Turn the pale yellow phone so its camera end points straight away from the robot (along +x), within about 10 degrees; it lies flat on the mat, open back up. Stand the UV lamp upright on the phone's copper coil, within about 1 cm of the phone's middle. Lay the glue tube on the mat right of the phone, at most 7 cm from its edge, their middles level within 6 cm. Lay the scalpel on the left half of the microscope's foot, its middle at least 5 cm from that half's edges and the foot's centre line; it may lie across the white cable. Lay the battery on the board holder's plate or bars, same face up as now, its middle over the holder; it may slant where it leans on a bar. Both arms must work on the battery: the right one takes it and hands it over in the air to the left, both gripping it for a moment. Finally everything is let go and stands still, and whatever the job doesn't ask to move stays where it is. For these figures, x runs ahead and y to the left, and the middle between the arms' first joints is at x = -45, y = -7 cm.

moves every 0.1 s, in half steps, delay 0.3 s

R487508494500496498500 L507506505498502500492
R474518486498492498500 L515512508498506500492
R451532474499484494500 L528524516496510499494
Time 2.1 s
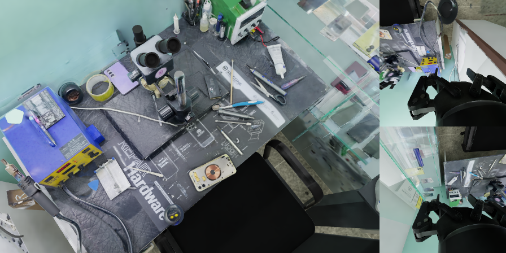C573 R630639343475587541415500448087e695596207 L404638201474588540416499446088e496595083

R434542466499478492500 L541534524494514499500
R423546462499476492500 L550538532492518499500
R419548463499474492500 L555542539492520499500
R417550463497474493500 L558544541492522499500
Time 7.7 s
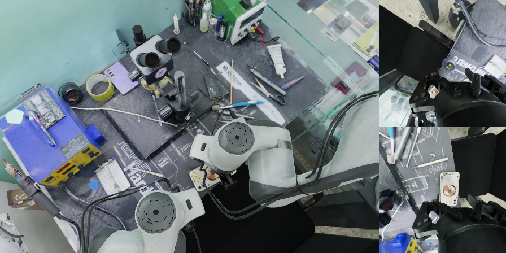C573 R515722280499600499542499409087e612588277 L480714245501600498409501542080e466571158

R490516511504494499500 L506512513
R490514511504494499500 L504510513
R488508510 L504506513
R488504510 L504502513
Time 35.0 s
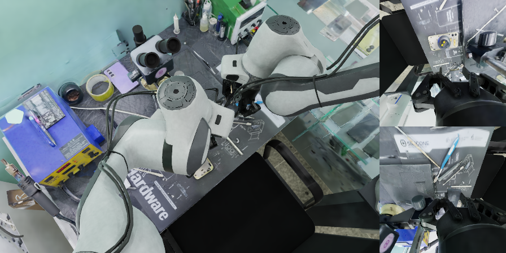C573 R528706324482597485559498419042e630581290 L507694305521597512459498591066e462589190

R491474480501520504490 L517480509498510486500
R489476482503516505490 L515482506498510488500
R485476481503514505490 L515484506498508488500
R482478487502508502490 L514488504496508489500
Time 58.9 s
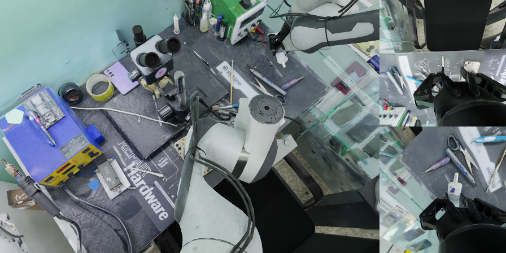C573 R577720387497600501400497495040e631588304 L532714295500600502419501441054e489600194

R523476483499500494490 L505534523498490502500
R521478483499500494490 L501534520498490502500
R517482484 L497536518498490502500
R510490487 L498536516498490502500
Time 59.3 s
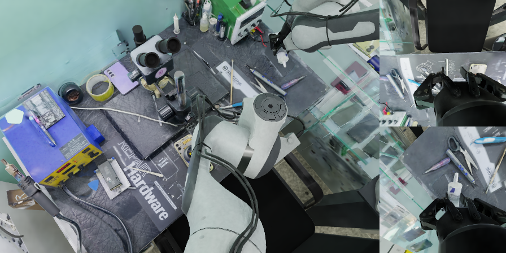C573 R578719387498600500400498495040e632587303 L536718297501600501419501441054e491605196

R503498492 L498536516498490502500
R501502496 L499530518500490502500
R498506500 L499524518500490500500
R498506502 L499520518500490500500
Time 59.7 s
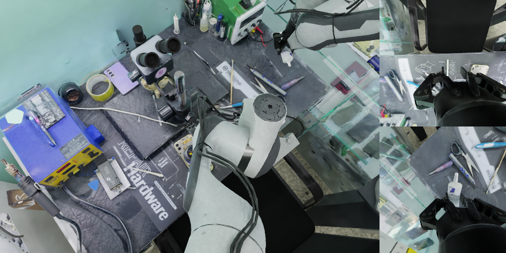C573 R581716385499600499400499495040e633585301 L536721297500600500420500441054e491606197

R497504504 L497518518500490500500
R497504504 L497518520500490500500
R497504504 L497518518500490500500
R497504504 L497516518500492502500
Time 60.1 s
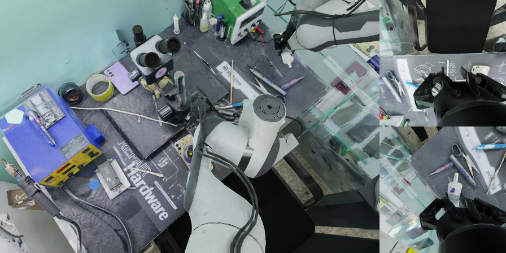C573 R581716384500600499400500494040e633585301 L536722297500600500420500440054e491607198

R497504504 L496512514
R497504504 L495506509
R497504504 L493500503
R497504504 L494496499
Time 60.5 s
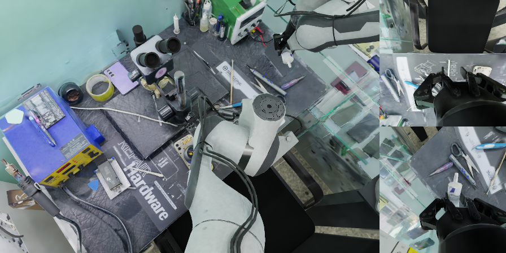C573 R581716384500600499400500495040e633585301 L536724299501600500422500438054e492609199

R497502504 L496494497
R497502506 L497496495
R497500506 L497498495
R497500506 L497498495
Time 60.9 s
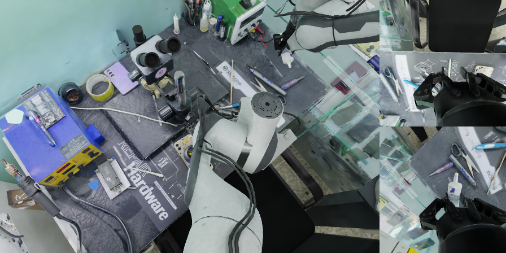C573 R581716384500600499400500495040e633585301 L536724300500600500423500436054e492611200

R497500506 L497498495
R497500506 L497498495
R497500504 L499498496
L499498496
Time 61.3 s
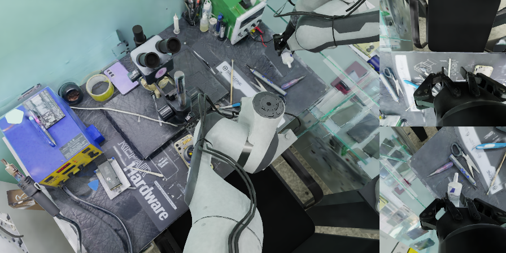C573 R581717384500600499400500495040e633585301 L536724300500600500422500437054e492611200

L499498496
L499498496
L499498496
L499498496
L499498496
L498498498
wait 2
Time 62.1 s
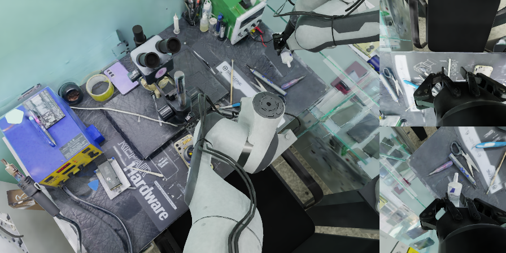C573 R580717385500600500400500495040e633585301 L536724300500600500422499437054e492611200

hold
hold
hold
hold
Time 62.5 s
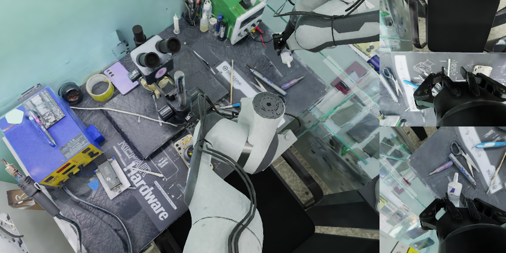C573 R580717385500600500400500495040e633585301 L536724299499600499422499437054e491610200

L502510500500502498474
L504518501500502498474
L506530501502504498476
L507538505502504498486
L507544509502504498495
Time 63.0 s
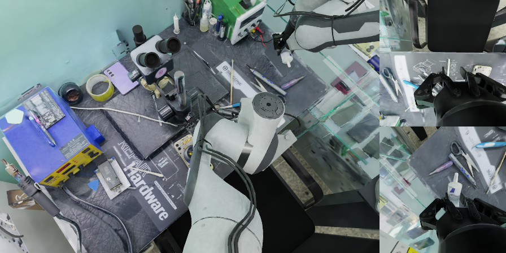C573 R580717385500600500400500495040e633585301 L536724299499600499422499437047e491610200

L508544513
L507542517504504499500
L509538520505504497500
L509534520507504497500
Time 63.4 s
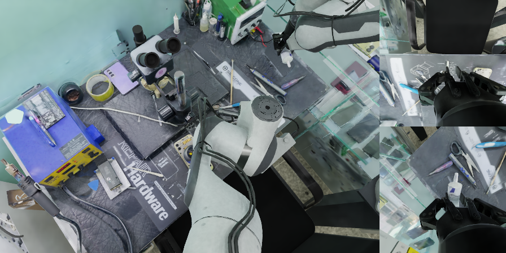C573 R580717385500600500400500495040e633585301 L535727297499600498422498437028e492611200

L509532520507504497500
L509532520505504497500
L507530517
L509530520
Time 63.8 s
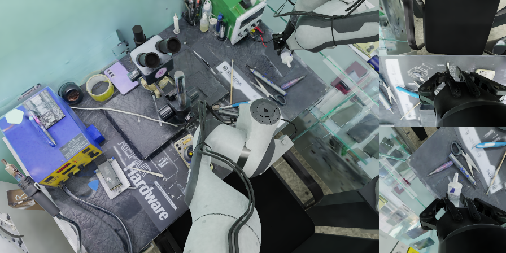C573 R580717385500600500400500495040e633585301 L535731297499600498422498437028e492612201

L509524520505504497500
L509520522505504497500
L509518522505504497500
L509516522505504497500
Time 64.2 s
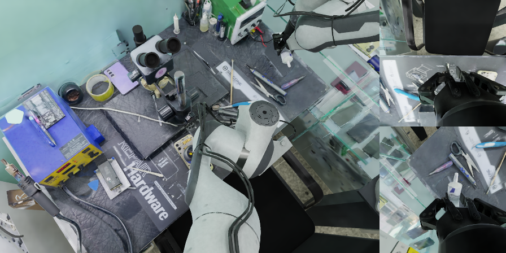C573 R580717385500600500400500495040e633585301 L535733297499600498422498437028e492613201

L509516522505504497500
L509516522505504497500
L509514520
L508512515
L504506511
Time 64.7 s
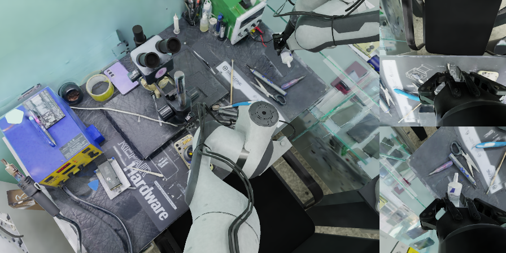C573 R580717385500600500400500495040e633585301 L535734297499600498422498437028e492614202

L503502507
hold
hold
L501498496
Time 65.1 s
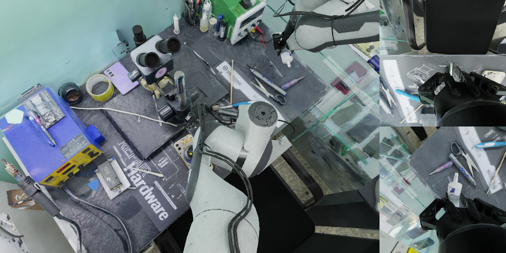C573 R580717385500600500400500495040e633585301 L536736299500600500421500439028e492616202

L501498496
L499498496
L499498496
L499498496
L499498496
L499498496
L499498496
L499498496
L499498496
L499498496
L499498496
L499498496
L499498496500498500472
L501498496500498500472
L501498496500498500475
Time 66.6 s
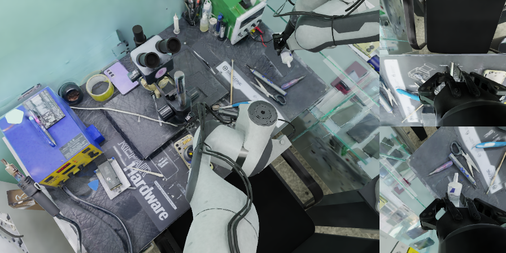C573 R580717385500600500400500495040e633585301 L536736300500600500421500439028e492617203

L499498496500498502484
L499498496500498502492
L499498496500498502492
L499498496500498502493
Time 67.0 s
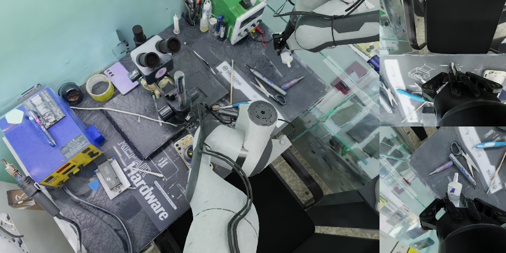C573 R580717385500600500400500495040e633585301 L536736300500600500421500439008e492617203

L499498496
hold
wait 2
L500488500
L500476502
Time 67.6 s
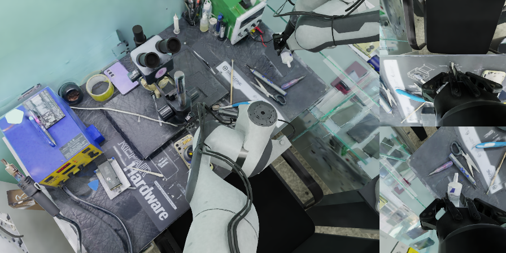C573 R580717385500600500400500495040e633585301 L536736299500600500421500439007e492616203

L500448502
L498424500
L498430500
L487424494
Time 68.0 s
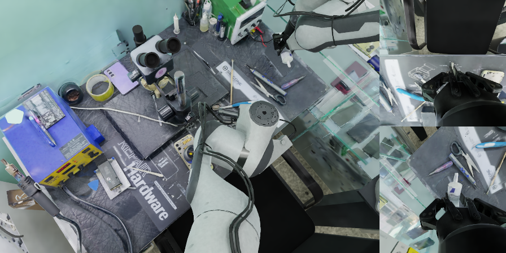C573 R580717385500600500400500495040e633585301 L536734299500600500421500438007e493615202

L476424488
L470434485500502498493
R494500489500498500490 L451446478
R485500478500496500490 L432458469501502496493
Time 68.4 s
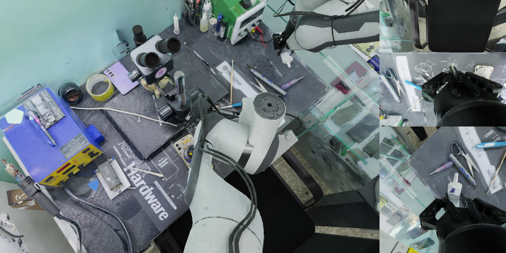C573 R580717385500600500400500495040e633585301 L536723300500600500422500438007e491610199

R482500473 L428470469
R469502451500492500490 L424482468503504494493
R462504431500488500490 L426488470505506493493
R454502416500486500490 L426494470507508491493
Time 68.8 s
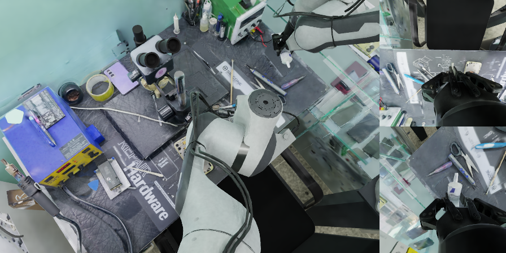C573 R579717384500600499400500494040e633585301 L529715297499600500423499436007e488602195

R451500410502486500490 L425496472507508491493
R451498410504488501490 L427494475507508491493
R453496412506488501490 L427492477507508493493
R467496436506492503490 L450492486507508493493
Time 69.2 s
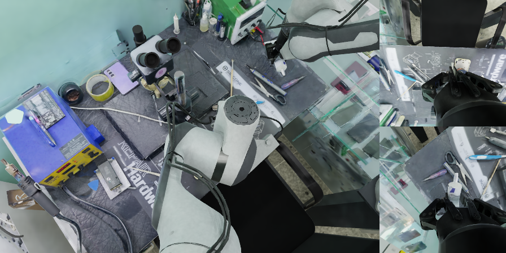C573 R573718376501600498401500488040e631585299 L518713292500600500424500435007e483594191

R467498438506492503490 L449492492509508493493
R465498436505492505490 L445494500509508493493
R456500429505490505490 L435496502509508493493
R465500440505494505490 L448496506509508493493
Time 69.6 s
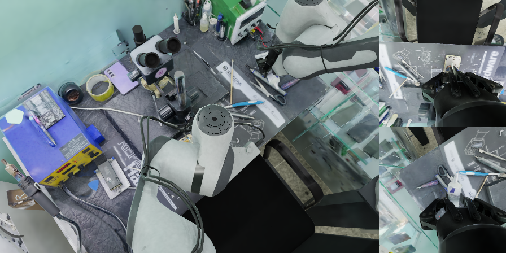C573 R565718363502600497402501480040e630583294 L507712287502600500424501435007e478589187

R461500437508494503490 L445496516509506493493
R459500435508492503490 L444498524509508493493
R455500426506490503490 L435498528509508493493
R463500440505494505490 L449500529509508495493
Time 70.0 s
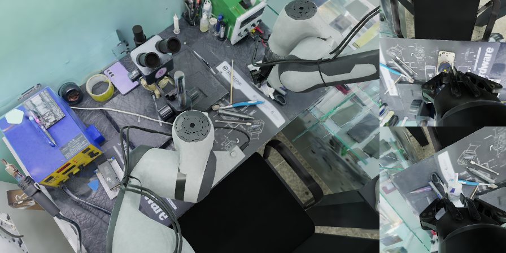C573 R559719354502600497403501474040e629582292 L497712285504600501424503435007e474587185

R461500437505492505490 L448500537511508496493
R461500437505492505490 L451502545511508494493
R454500428505490505490 L443504554511508494493
R464500442505494505490 L454504550509508495493
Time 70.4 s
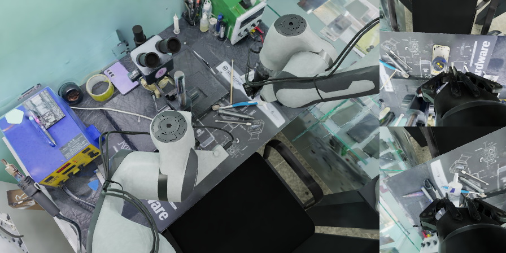C573 R553719344502600497405501468040e627582289 L488712286505600502424505435007e471586185

R461500437505492505490 L454508560509508495493
R459502435505492505490 L455512572509508495493
R452502428505490505490 L451516582509508495493
R460502441505494505490 L460518575507506495493
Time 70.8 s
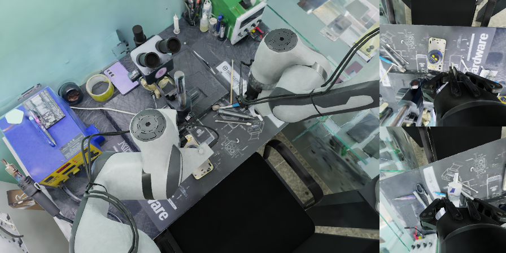C573 R546719334502600497407501462040e625582286 L480712289507600504424507435007e468586185

R458504441505494505490 L458520575507506495493
R455506438503492505490 L458520575507508495493
R446506431503490507490 L454520578507508495493
R454508446503492507490 L463518567505508497493
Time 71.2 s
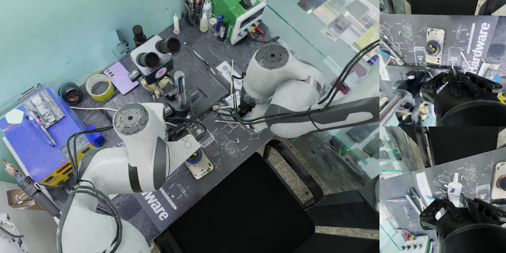C573 R540719324503600498410501457040e624582284 L472712294508600506425510435007e465588188

R448508443503492505490 L473524559503508496493
R442510443503492505490 L484528552503508496493
R435512433503490505490 L486532550503508496493
R443514447503494505490 L491528545503508496493
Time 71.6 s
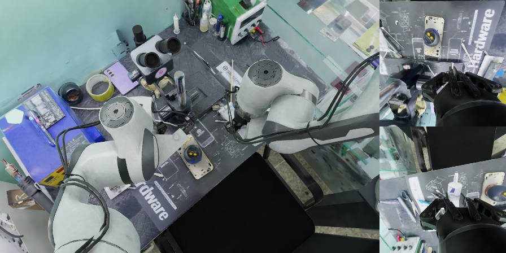C573 R535719314502600498413501451040e622582281 L466713300509599508425512435007e463591191

R446522445501494504490 L494536542503508496493
R447530449502494502490 L498542540503508496493
R455528463 L500538536503508496493
R463540476 L502544537505508497493
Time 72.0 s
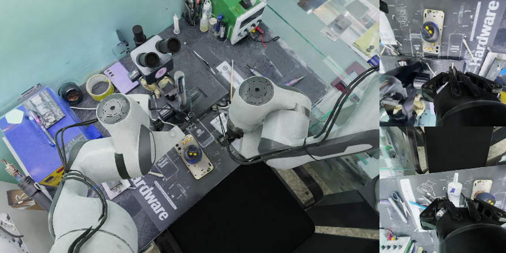C573 R529719304502600499416501446040e619583279 L464716303509599508425512435007e462594194

R472550488 L504546539505508497493
R476544496 L504538539507508497493
R478544501501502506490 L504534541507508497493
R478542501501502506490 L504528541509508497493
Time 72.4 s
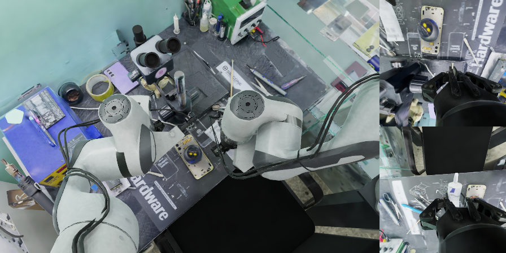C573 R525723298502600499418501443040e616585278 L464721303509599506425511435007e462597196

R480540501503502507490 L504524539509508497493
R481534503503502505490 L504520539509506497493
R481530503503504505490 L502522537509506497493
R481528503503504505490 L502522537509506497493
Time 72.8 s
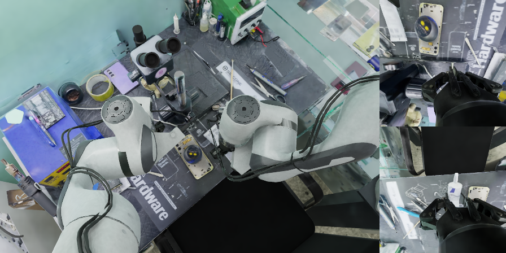C573 R525728297503600498418501442040e613588279 L464724303509599505425510435007e462599198

R481526503503504507490 L502526537507506497493
R481526503503504507490 L502526537507506497493
R483526504503504507490 L502526537509506497493
R483524505503504505490 L502524537509506497493
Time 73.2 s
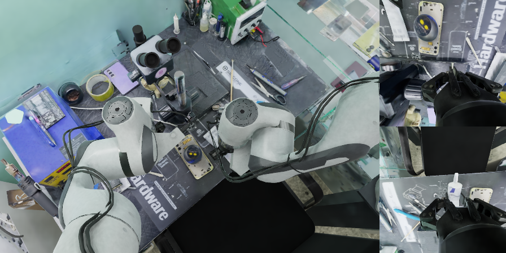C573 R525731297503600498418501442040e611590280 L464725304509599506425510435007e462599199

R483520505503504505490 L502520537509506497493
R483514505503504505490 L503516535509508497493
R483512505503504505490 L503514535509508495493
R483510505503504507490 L503512535509508495493
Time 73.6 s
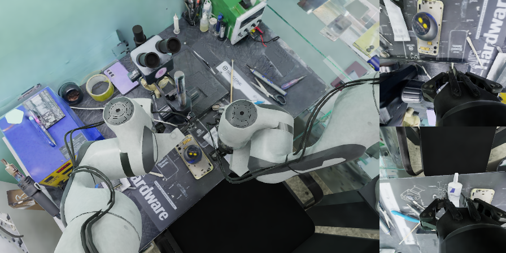C573 R525733297503600498418501442040e610591280 L464727304509599505425510435007e462600199

R485510506503504505490 L503512535507506497493
R487510504 L501514531507504497493
R491508503 L501512522
R494504501 L500508512
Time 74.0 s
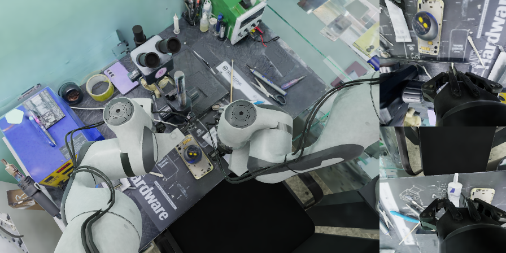C573 R524734297502600498418500443040e610591280 L464727305510599507424512436007e462601200

L499502504
hold
L501500496
L501500496
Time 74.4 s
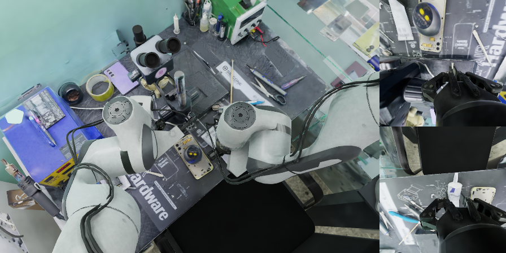C573 R523735298501600499417501444040e609592280 L464729308511599509423514438007e461603201

L501500496
L501500496
L501500496
L501500496
L501500496
L501500496
L501500496
L501500496
L501500496
L501500496
L501500496
L501500496
L501500496
R498500502500500502514 L501500496498500500519
R498500502500500502511 L501500496498500500519
R498500502500500502511 L501500496498500500518
R500502500500500500505 L499502494498500502510
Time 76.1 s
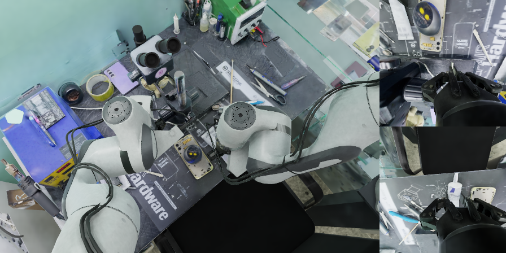C573 R523735298501600499417501444040e609592280 L464729309511599509423514438007e461604202

L495502493
L495502493
L495502493
L495502493
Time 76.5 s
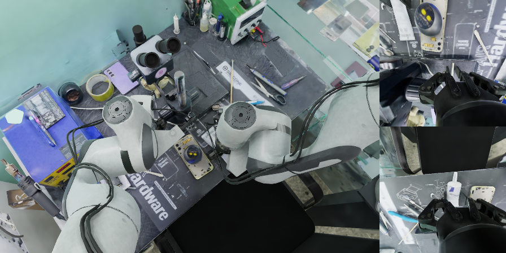C573 R522735298500600499417500444051e609592280 L465729309512599510423515438026e461604202

L495502493
L495502493
L495502493
L495502493
R502486500 L495490493
R502474500 L495480493
R502440500 L495448493
R506408499 L493416493
R516376498500500498537 L486382488500500502540
R527356496498498498537 L479360479500500502540
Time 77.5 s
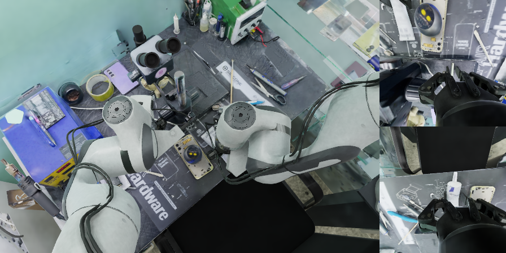C573 R522734298500600500417500444051e609592280 L465729309512599509423515438026e461603201

R542354492496498497534 L473358467500500502540
R554362488494498497525 L470366459500500502540
R557394484492498499517 L472394461500500502540
R555422484492498499509 L477422466500500502533
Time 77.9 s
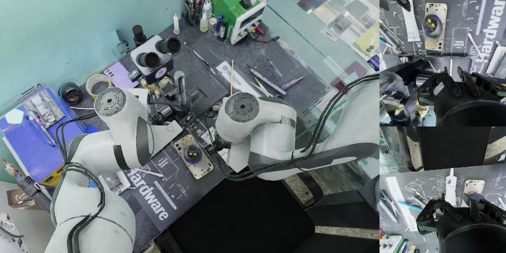C573 R520720300499600502417501444066e615586278 L464716308512599508423515438041e461598197

R547456483492496499500 L483452477502502502524
R537478483490496497500 L490474484502502502515
R531492482490496497500 L491484491502502502506
R527496484490496498500 L493486495
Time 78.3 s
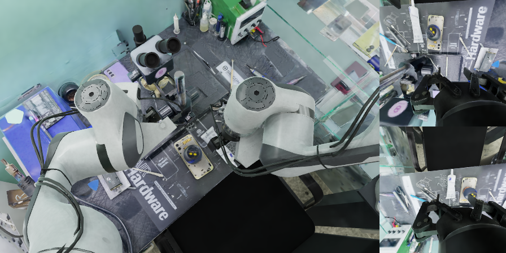C573 R524704301499600503416501445088e624579274 L461702304512599508424515437077e460590190

R525494484490496498500 L492484499
R522494485490496498500 L492482501
R518492489494496499500 L492482501
R513490492 L494486501
